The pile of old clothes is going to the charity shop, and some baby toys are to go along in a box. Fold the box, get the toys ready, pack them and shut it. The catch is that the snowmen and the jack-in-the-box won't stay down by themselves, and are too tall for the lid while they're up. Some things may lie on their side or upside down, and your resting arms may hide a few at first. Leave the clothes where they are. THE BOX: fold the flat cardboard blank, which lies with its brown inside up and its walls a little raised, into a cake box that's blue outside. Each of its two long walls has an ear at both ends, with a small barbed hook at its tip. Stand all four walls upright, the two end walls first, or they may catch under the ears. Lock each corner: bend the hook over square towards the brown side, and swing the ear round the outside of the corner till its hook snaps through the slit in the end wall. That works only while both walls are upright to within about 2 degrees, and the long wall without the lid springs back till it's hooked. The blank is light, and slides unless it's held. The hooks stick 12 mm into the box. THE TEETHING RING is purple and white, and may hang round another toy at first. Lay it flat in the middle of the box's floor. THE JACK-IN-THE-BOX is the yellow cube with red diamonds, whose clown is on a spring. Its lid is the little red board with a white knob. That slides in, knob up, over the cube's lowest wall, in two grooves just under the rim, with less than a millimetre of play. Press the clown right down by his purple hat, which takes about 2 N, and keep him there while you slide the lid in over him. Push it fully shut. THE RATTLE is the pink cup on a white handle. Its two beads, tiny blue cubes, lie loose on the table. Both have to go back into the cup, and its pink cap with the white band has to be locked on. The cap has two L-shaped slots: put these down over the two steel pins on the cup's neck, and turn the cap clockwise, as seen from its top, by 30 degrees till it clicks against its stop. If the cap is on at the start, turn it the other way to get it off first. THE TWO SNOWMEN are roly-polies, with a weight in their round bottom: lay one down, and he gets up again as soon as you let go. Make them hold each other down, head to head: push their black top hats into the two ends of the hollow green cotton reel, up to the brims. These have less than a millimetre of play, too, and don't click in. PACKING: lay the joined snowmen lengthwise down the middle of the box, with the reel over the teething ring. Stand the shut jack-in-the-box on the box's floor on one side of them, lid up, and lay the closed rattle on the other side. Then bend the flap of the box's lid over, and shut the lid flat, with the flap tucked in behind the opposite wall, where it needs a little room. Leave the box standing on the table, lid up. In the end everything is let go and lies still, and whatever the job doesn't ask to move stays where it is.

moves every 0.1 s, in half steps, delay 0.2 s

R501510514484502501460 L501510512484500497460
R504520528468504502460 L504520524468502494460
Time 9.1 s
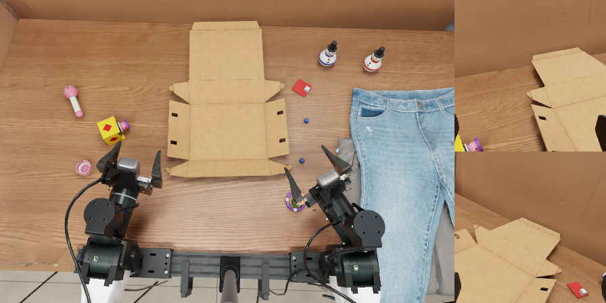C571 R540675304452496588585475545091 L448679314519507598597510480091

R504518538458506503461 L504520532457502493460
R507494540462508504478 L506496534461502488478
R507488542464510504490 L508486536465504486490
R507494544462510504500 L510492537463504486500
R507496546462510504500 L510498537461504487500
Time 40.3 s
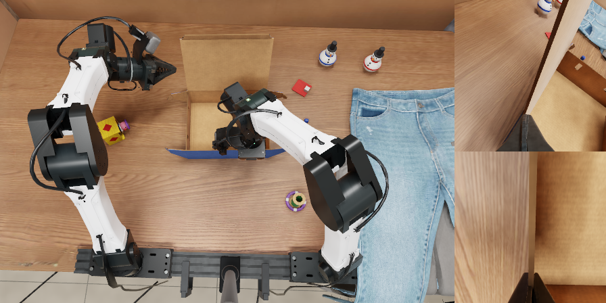C571 R512714322499600499499501600003 L465688370584547528549459423000

R498520494494498498499 L442546506472444534500
R498520494494498498499 L438542508474444536500
R498520494494498498499 L436542508476442536500
R498520494494498498499 L435544510478442535500
R498520494494498498499 L432550508476442538500
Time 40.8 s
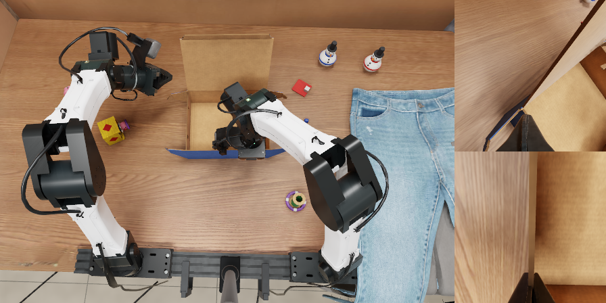C571 R512714322499600499499501600003 L461693367565565539574457448000

R498520494494500498499 L430554509478442537500
R498520494494498498499 L431558511480444537500
R498520494494498498499 L431556511484448533500
R498520494494498498499 L433550512486452531500
R498520494494500498499 L437534512492462527500
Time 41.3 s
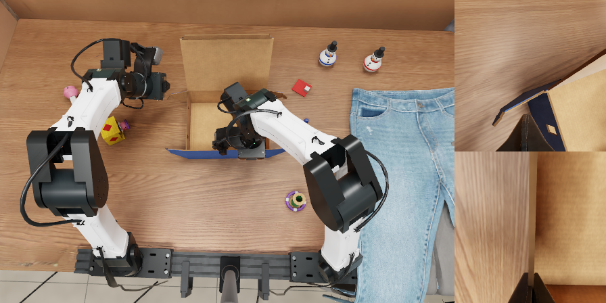C571 R512714322499600499499501600003 L458702365544579542590463475000

R498520494494498498499 L449528515497472522500
R498520494494498498499 L457526515499478518500
R498520494494500498499 L463524514499482518500
R498520494494500498499 L465524514499484516500
R498520494494498498499 L467526514499484516500
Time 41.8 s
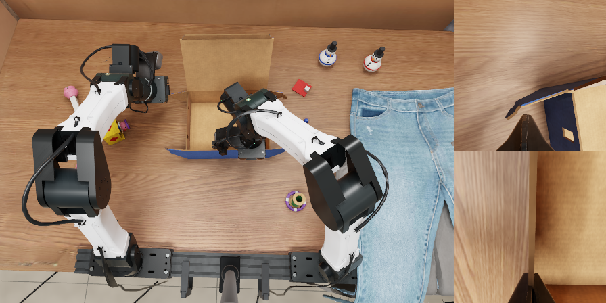C571 R512714322499600499499501600003 L457705364535583543594467486000

R498520494494498498499 L467532514499484516500
R498520494494498498499 L463530512499484516500
R498520494494500498499 L459528513499486516500
R498520494494500498499 L455526513497486514500
R498520494494498498499 L455522515499486514500
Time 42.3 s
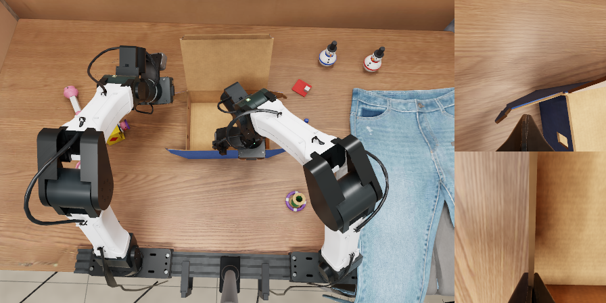C571 R512714322499600499499501600003 L459707364534583544594469488000

R498520494494498498499 L455522515499486514500
R498520494494498498499 L455522515499488514500
R498520494494498498499 L461522513499490514500
R498520494494498498499 L471520510499492510500
R498520494494498498499 L477516510499494508500
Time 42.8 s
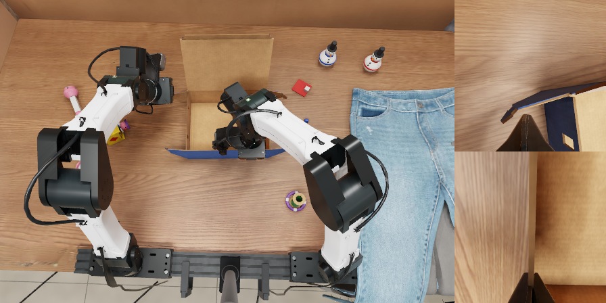C571 R512714322499600499499501600003 L457707365530584545595472490000

R498520494494498498499 L484510507
R498520494494498498499 L492502505
R498520494494498498499 L498496504
R498520494494498498499 L500494504
R498520494494498498499 L502494504
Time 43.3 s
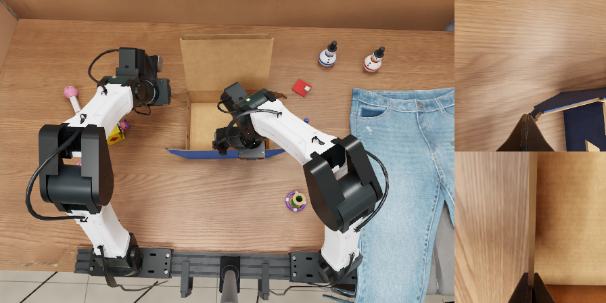C571 R512714322499600499499501600003 L454710365525586544597475493000

R498520494494498498499 L502494504
R498520494494498498499 L502494504
R498520494494500498499 L502494504
R498520494494498498499 L502494504
R498520494494498498499 L502496504
R498520494494500498499
R498520494494500498499
R498520494494498498499
